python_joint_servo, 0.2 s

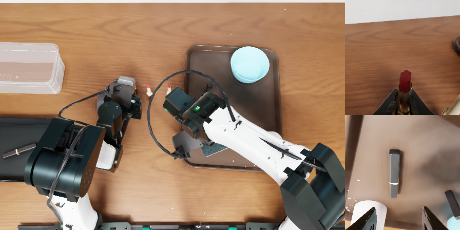R joints 46 104 74 -65 17 -65, 253 -72 97, 14 -26 -95, 93 36 4, 41. L joints -14 110 24 70 1 -2, 410 159 82, 93 -21 -29, -22 -98 1, 9. Camera 26 42 908, 34 0 -94, 0 -100 0
right.servo_j([0.794, 1.807, 1.298, -1.139, 0.299, -1.139])
right.gripper.move(0.041)
left.servo_j([-0.241, 1.924, 0.414, 1.214, 0.011, -0.030])
left.gripper.move(0.009)

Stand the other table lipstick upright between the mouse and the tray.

right.servo_j([0.801, 1.857, 1.319, -1.169, 0.306, -1.123])
left.servo_j([-0.238, 1.956, 0.380, 1.243, 0.004, -0.025])
left.gripper.move(0.003)
